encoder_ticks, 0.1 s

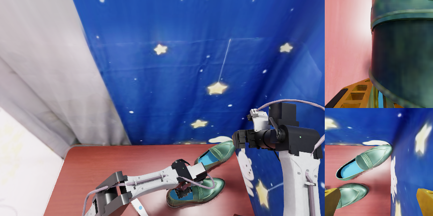R joints -12 76 99 -83 -5 -12, 275 -354 325, 49 -1 -87, 2 -100 3, 94. L joints -68 126 100 -60 -5 3, 179 -93 53, 11 -4 -99, -94 -33 -9, 7. Camera -42 -27 900, 64 1 -77, -1 -100 -3
1913,2917,3171,1099,1994,1910,94,1274,3477,3189,1364,1995,2081,7

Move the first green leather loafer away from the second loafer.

1913,2917,3171,1099,1994,1910,94,1275,3477,3196,1358,1994,2081,0
